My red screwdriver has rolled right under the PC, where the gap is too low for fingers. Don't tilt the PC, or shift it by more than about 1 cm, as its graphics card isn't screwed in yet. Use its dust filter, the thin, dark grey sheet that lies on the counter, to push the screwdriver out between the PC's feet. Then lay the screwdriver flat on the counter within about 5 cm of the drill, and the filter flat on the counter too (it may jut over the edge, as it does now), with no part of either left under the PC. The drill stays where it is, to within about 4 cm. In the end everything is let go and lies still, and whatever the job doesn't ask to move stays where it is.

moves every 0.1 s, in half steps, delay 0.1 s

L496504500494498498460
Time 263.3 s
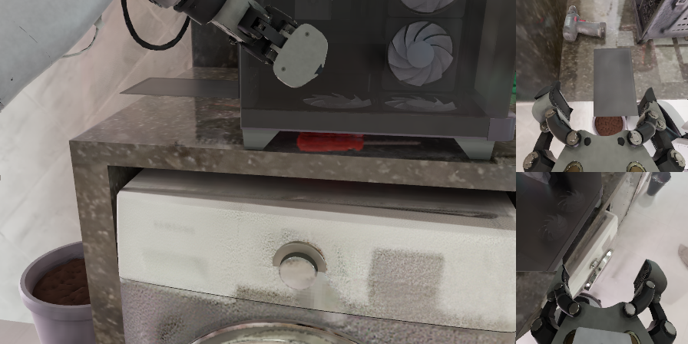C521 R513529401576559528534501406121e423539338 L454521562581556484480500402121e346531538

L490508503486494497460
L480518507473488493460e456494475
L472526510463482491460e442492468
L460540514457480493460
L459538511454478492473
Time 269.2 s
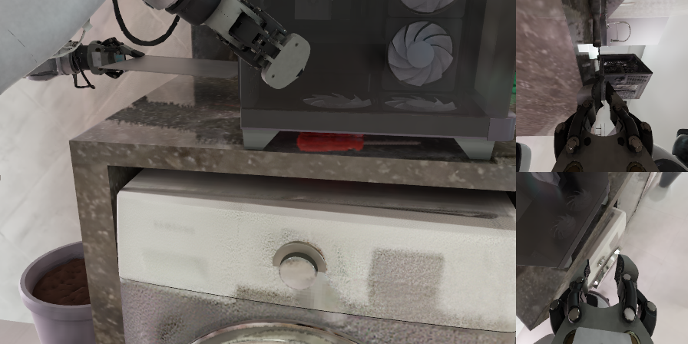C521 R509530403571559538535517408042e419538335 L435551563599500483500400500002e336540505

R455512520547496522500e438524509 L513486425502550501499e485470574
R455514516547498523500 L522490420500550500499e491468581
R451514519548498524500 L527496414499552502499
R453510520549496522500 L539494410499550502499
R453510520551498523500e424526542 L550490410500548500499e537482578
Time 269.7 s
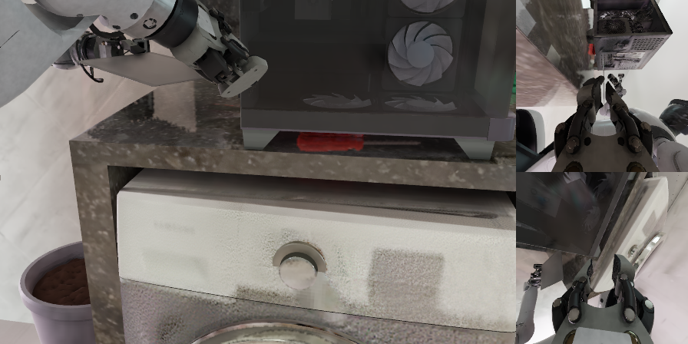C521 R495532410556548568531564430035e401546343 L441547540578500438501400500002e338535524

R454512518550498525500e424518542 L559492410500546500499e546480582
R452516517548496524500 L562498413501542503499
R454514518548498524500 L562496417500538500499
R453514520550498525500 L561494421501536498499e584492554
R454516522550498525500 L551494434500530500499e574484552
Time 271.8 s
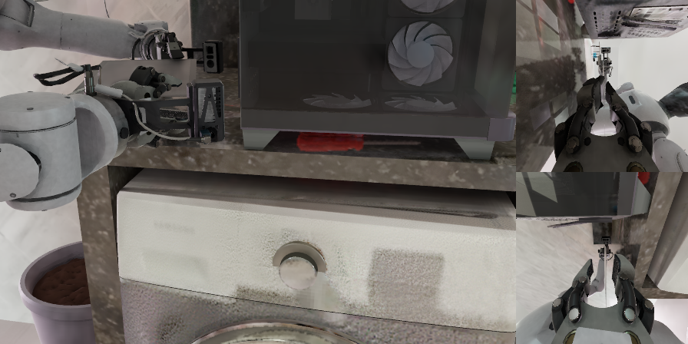C521 R473545433542500591500600500035e369549371 L463545509537500407500400500002e366528548

R496500542
R497496533
R498496527
R498496514
R500496506
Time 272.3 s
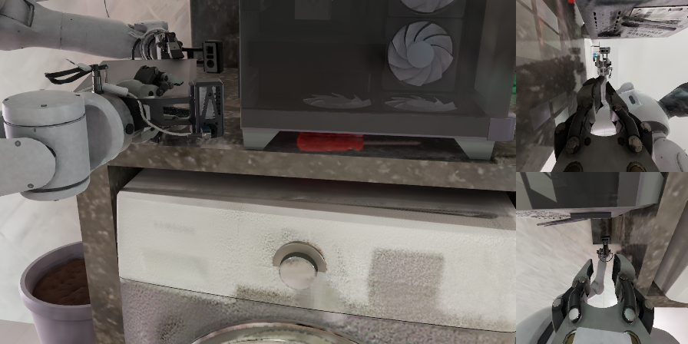C521 R472545440541500591500600500035e368549374 L463545509537500407500400500002e365528548

hold
hold
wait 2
R500498500501498498464
R500498500500498500464
R501502498500500500479
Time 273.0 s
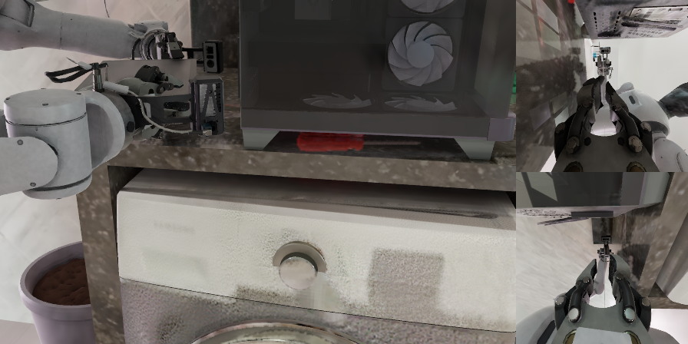C521 R473545440541500591500600500002e368549374 L463545509537500407500400500002e366528548

hold
hold
hold
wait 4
L500500500500500500540
L500500500500500500540
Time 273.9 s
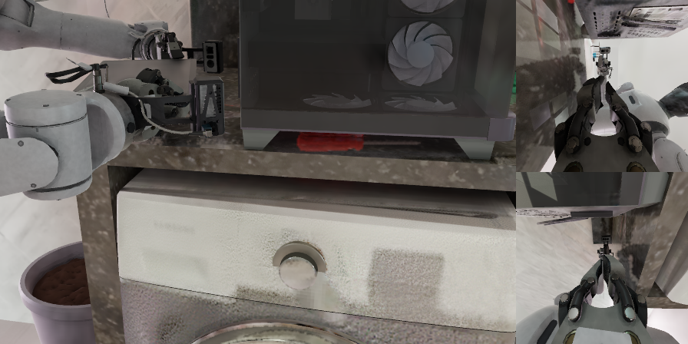C521 R473545440541499591500600500002e369549374 L463545509537500407500400500006e366528548

L500500500500500500539
L500500500500500500520
L500500500500500500507
hold
hold
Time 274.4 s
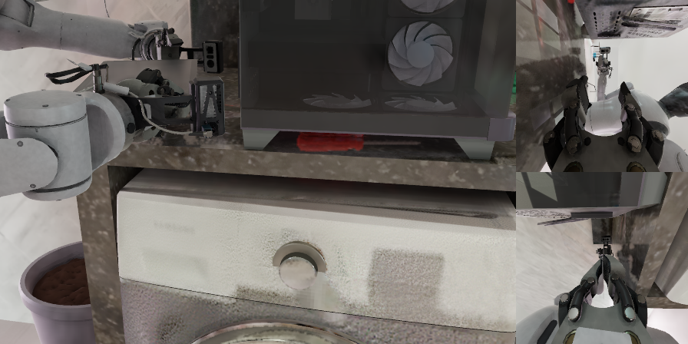C521 R473545440541499591500600501002e368549373 L463545509537500407500400500050e366527549

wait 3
R502500484 L498500516
R503500467 L497500533
R504506437 L506496554510500496500
R503510415497504501498 L513494564521500491500e521452543
R500520394497510501498 L528490553537500485500e521438550
R493528387497512501498 L533494535547500485500
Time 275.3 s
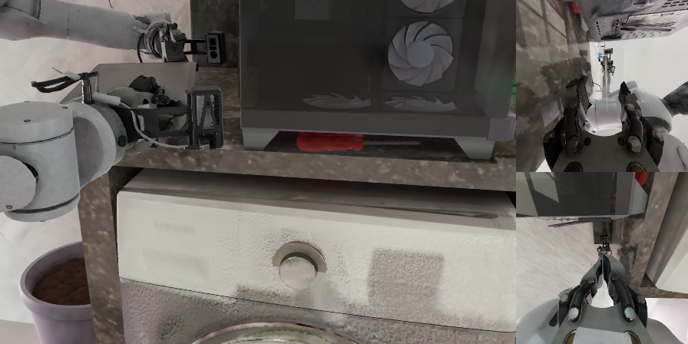C521 R473545423543498590501600502002e367548368 L466545522538513408495401484050e369521554

R490534381497514501498 L537486522546502482500
R490532381497514501498 L538486518547502480500
R490532381497514503498e476476453 L539486516547502480500e513448527
R490532383497514501498e479472446 L538484513547504480500e511448526
R488534383497514503498 L537488515550504484500
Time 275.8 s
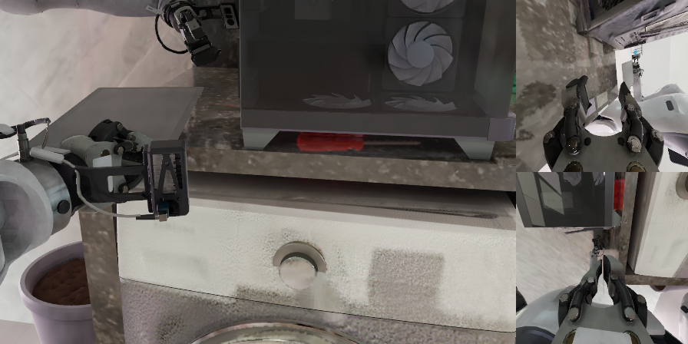C521 R470552394554498584502600501002e361543360 L476543528543545421480420444050e373511561

R488532383498514504498 L540486512549502481500
R490530381499514502498 L547486511547502480500
R495530381497514501498e501474440 L551490508546502482500
R525526391497512501498e525480424 L566490503545502480500
R550526404497508503498 L576492499545504480500
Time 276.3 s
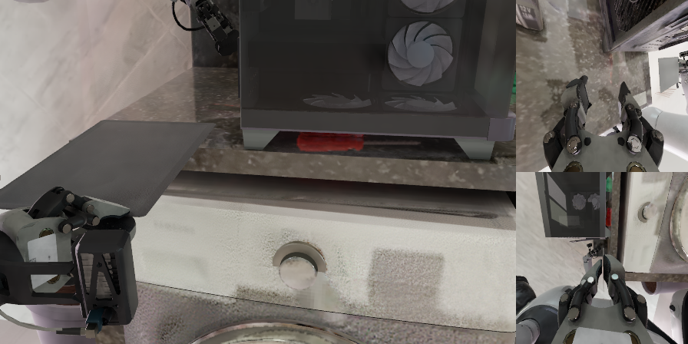C521 R470560365563499577500600501002e364539349 L489541533552568448470457415050e380507562

R588510434 L587498488538504486500
R609500461e593510443 L595502479531504487500
R619494478e602506447 L598506478526502489500
R618496481 L597508479523502490500
R622492483 L583506482519502491500
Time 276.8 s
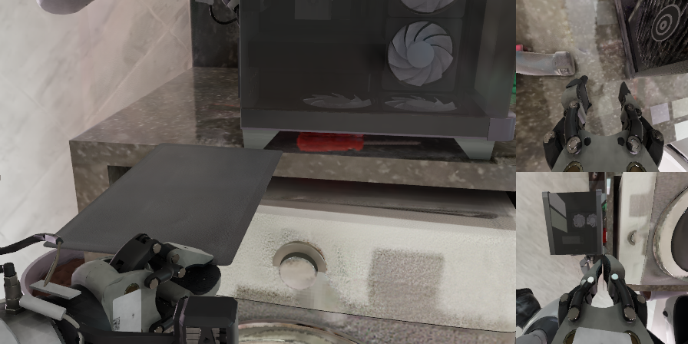C521 R495562354565500576500600501002e385540336 L513543531559574469465489407050e397511556

R622492481 L568506482516502492500e558512465
R622492481 L548504487513502495500e542510472
R622490481 L534504486508502497500
R615488483e624470497 L517502496
R609486482499502497498e623460505 L504500495
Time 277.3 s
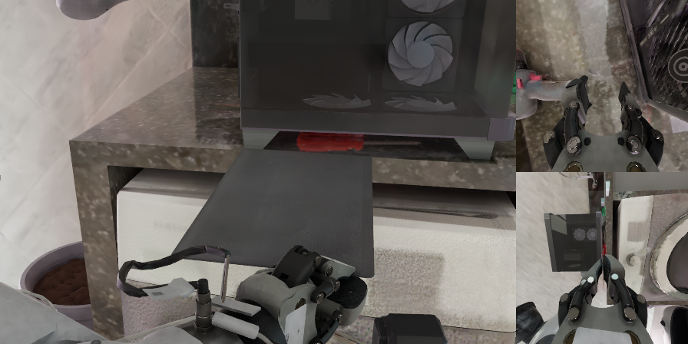C521 R522562350565500576500600500002e412539334 L525544529563574476464500407050e408513550

R589490483
R574486487
R555488492
R542488493
R522492498
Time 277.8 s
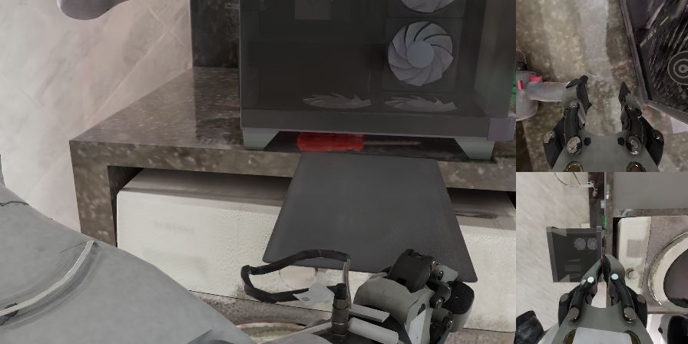C521 R540561347565501576500600499002e437529337 L525544529563574476464501407050e408513550

R511490500e506494500
hold
hold
hold
hold
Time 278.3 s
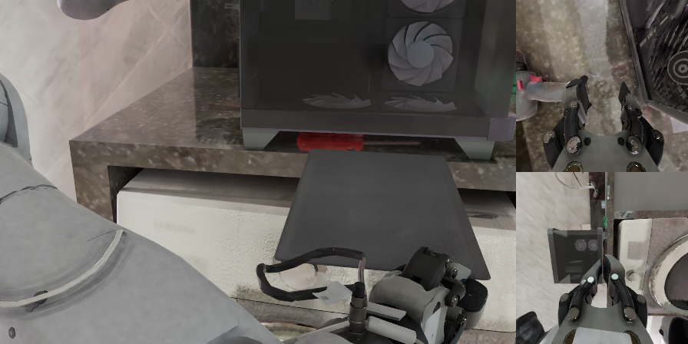C521 R542561347565500576501600500002e441526338 L525544529563574476464501407050e408513550

hold
R502498516
R503500534
R498506558
R500506569499500502498
R502504574
R502504574
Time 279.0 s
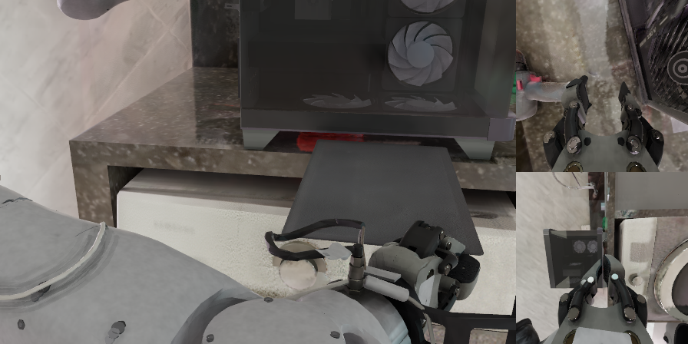C521 R544560357567501574500600499002e433534339 L525544528563574476464501407050e408513550

R505504571
R506504570
R508502566
R507502561
R508500560
